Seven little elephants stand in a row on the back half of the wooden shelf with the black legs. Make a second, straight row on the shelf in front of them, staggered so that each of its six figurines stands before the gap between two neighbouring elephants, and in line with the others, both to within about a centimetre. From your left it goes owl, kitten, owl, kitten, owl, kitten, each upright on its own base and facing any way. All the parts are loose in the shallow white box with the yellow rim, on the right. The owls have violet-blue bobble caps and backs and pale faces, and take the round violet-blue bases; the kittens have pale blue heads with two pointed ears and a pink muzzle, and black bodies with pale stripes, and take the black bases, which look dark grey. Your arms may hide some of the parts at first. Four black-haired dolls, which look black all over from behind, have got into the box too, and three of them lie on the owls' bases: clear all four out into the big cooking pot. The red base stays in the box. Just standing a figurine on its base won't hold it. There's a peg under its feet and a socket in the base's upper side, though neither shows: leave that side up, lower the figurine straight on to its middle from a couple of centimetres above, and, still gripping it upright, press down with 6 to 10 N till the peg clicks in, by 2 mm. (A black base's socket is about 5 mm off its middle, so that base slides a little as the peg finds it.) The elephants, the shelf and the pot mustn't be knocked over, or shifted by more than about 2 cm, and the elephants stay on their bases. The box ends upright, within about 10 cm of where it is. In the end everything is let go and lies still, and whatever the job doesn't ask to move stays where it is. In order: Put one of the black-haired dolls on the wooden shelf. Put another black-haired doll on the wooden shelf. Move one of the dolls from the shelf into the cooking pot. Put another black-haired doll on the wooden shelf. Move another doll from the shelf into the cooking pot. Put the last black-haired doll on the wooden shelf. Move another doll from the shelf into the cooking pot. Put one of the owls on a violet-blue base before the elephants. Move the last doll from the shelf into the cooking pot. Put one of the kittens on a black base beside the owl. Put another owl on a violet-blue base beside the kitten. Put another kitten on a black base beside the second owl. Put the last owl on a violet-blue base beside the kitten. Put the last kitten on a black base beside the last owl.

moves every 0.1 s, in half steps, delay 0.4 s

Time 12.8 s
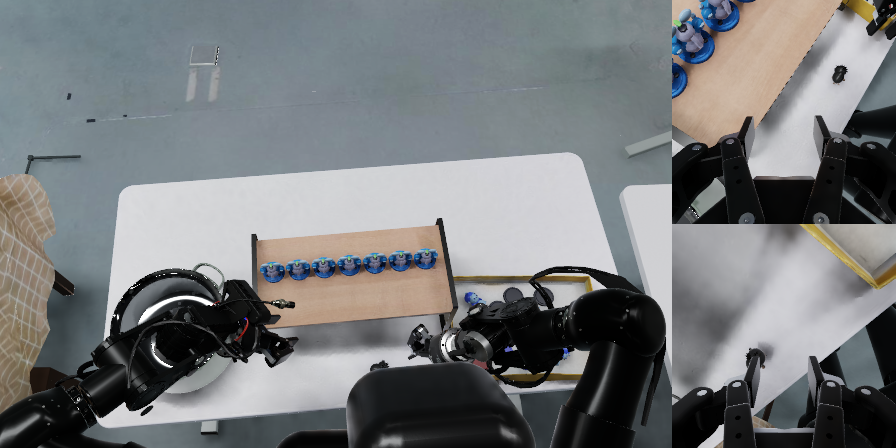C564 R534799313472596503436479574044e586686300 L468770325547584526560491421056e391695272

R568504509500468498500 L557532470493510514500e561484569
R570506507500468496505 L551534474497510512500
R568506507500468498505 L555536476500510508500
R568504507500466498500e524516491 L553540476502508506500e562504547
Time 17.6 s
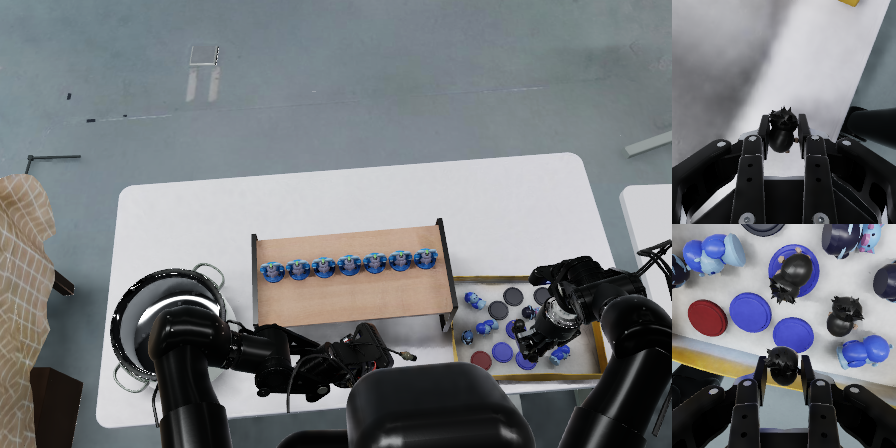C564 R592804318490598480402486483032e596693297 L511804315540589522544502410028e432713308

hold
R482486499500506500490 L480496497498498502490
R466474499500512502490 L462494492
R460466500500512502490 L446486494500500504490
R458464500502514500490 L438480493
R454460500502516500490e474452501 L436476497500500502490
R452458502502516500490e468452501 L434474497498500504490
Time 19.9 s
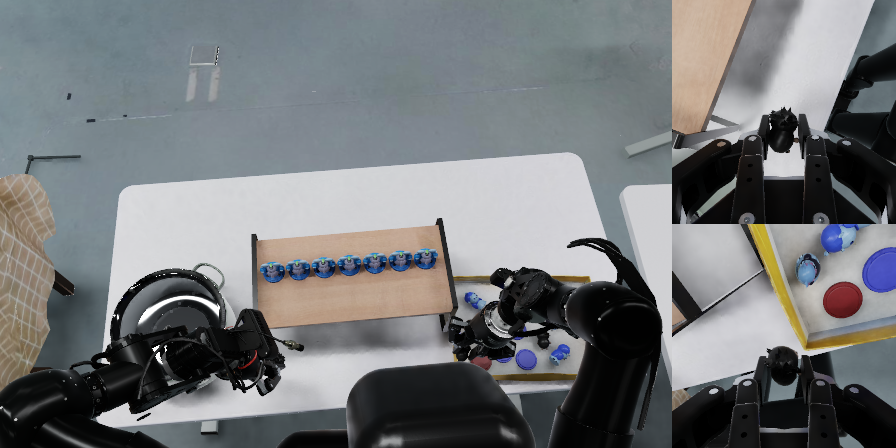C564 R553792317477597492410482539032e578674298 L459781314538591519544501410028e394684275

R460522490498516500490 L431488517
R458522490498516500490 L431492519504498500490
R458522490498516502490 L433498523
R458522490498516502490 L433506523504498500490
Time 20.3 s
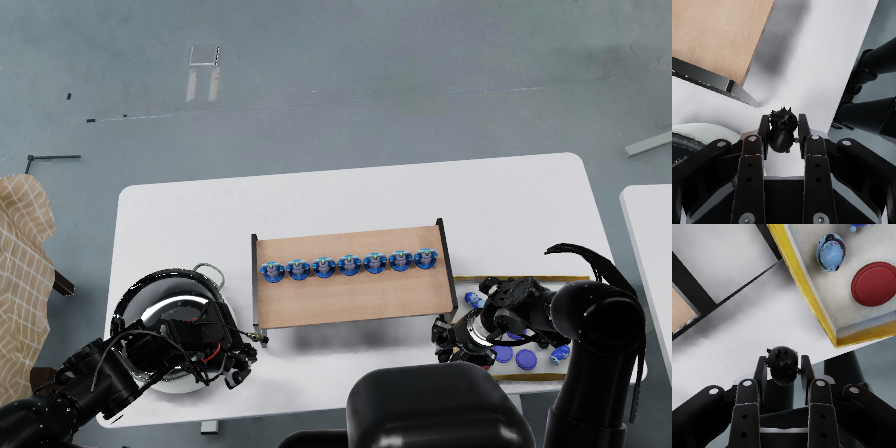C564 R544796317475597496416480550032e575677300 L446777317539590520544500410028e391682265

R460522492500516502490 L437518525504498500490
R458522490500516502490 L439526525504498502490
R456522490498516500490e498530510 L449538528
R456522490498516500490e502534510 L457546528502500502490
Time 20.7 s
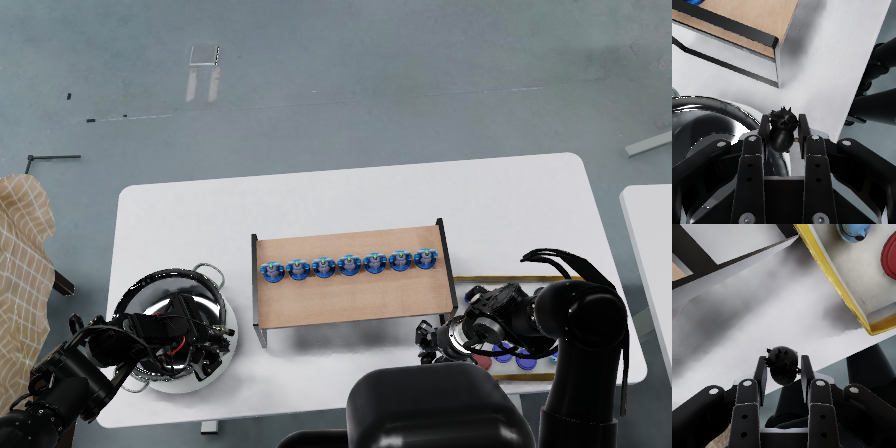C564 R536800316474596499424480561032e571680302 L433775321540589523544503410028e390682261

R460522492498518502490 L467556527502500502490
R460522492498518502490 L473560525502500504490
R458522492500516502490 L485564521502500504490
R460522492500516502490 L491566522504500502490
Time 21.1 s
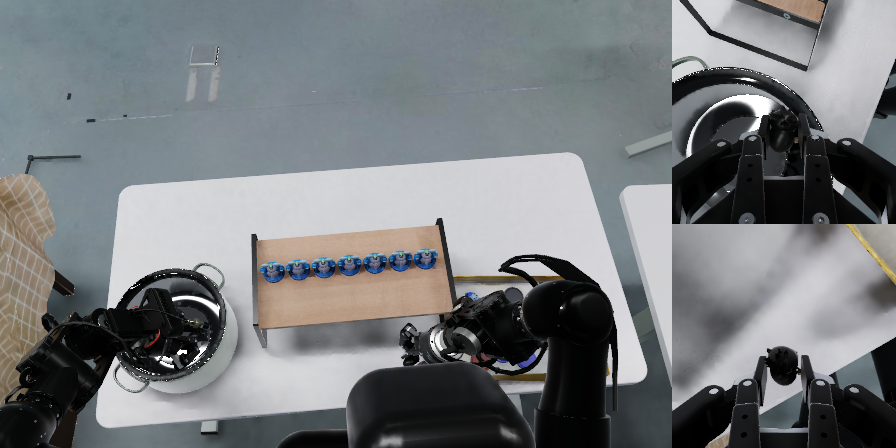C564 R527804316473596503432479570032e569684304 L422780328540588527545507411028e390684265

R464522492498514502490e506544506 L497568520504502502490e522534553
R466522493500512502490e510546506 L499568518502502504490e524536551
R474528493498514502490 L503562516502502504490
R476530493498510502490 L505556514504500502490
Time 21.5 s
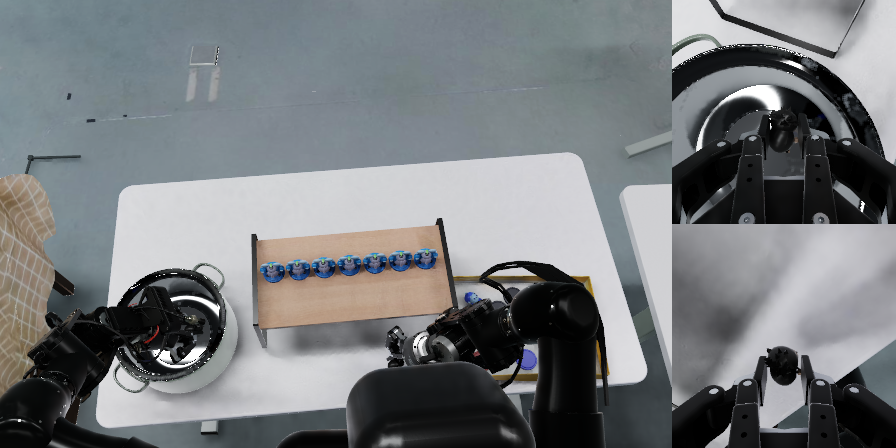C564 R520808316473596507443478579032e567690306 L418791335538587530545511411028e393689274

R484518493500504500516 L504534506502500500516
R492508494498500500516e506516500 L502514498500502500516
R494502496498500502513e510510500 L500504498500500500512
hold
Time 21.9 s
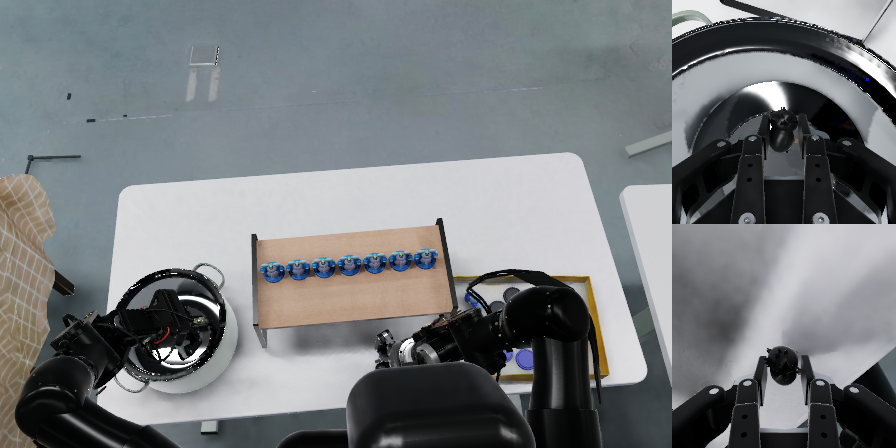C564 R514812315473596510451477584032e567698307 L417803340536587534545515412028e396695283

hold
hold
hold
R504468498 L492454492
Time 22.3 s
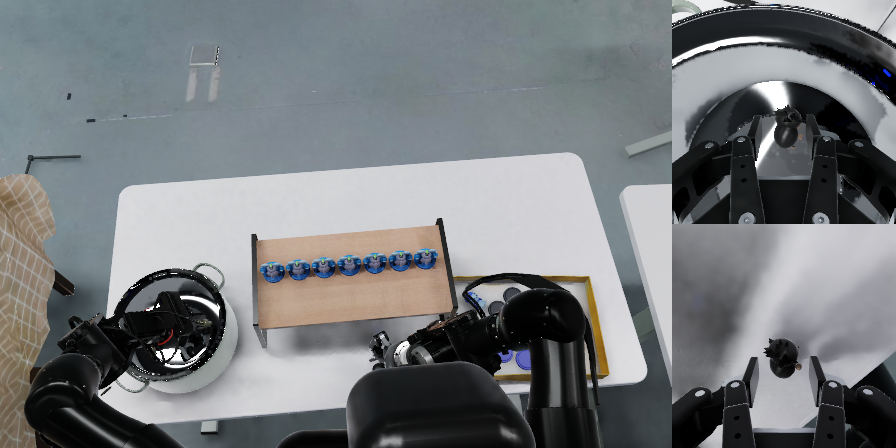C564 R512813315472596510452477585046e567700307 L418806340536587534545516412042e397698284

R510434496 L483408485
R540418504 L472384489
R570420507e577428473 L473384487
R550452510e557458480 L484430495
R515480513 L494476504
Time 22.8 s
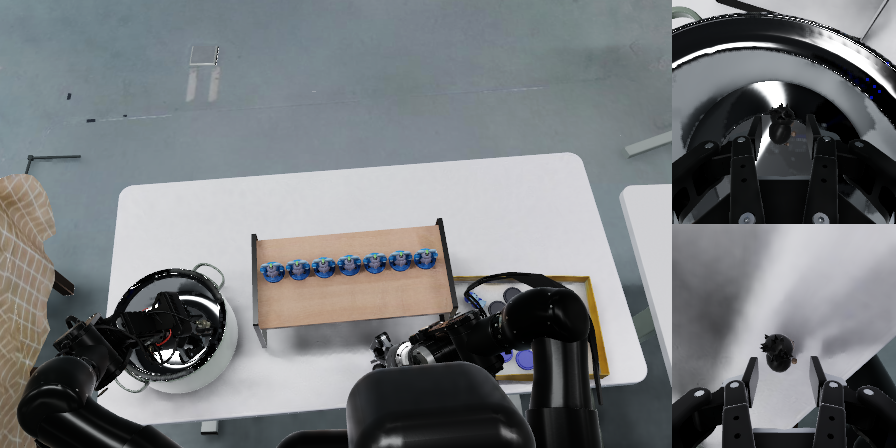C564 R513810313472596509452479585047e569698306 L417800338537587533544515412042e396695281

R500494504
hold
hold
hold
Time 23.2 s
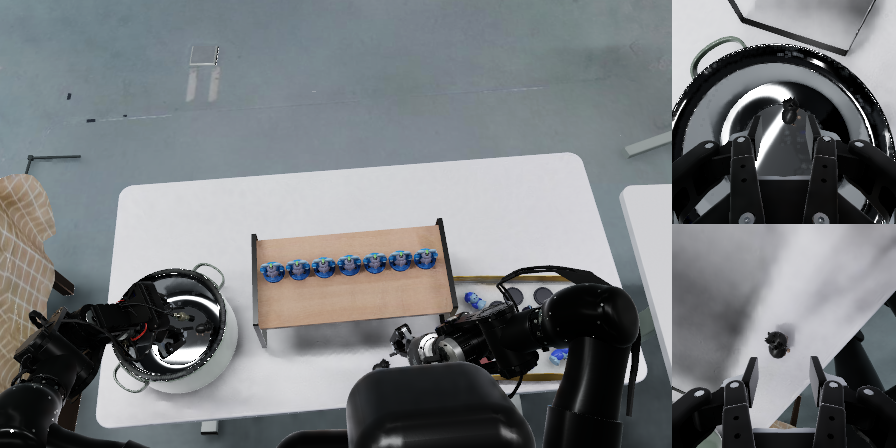C564 R522798314473596509452478585047e578687303 L413783337536587534545516412042e392685271

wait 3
R512500499502496496500 L515494487494500500500
R526500499502492492500 L531488475490500498500
R538502500500490490500 L545482468490502496500
R538500500500490492500 L552482462488500493500
R542500500502490490500 L558482460486500495500
R544500500502490490500 L560480463486500495500
